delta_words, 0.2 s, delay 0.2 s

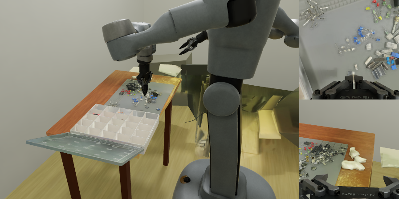R 176 458 1372, -80 59 10, 11 -1 99, 102. L -24 573 1049, 0 100 1, 58 -1 81, 4. Camera 648, 0 50 87, 100 0 0

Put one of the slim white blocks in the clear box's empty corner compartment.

L right 7 up 3 near 43 cw 17 tipleft 1 close 4
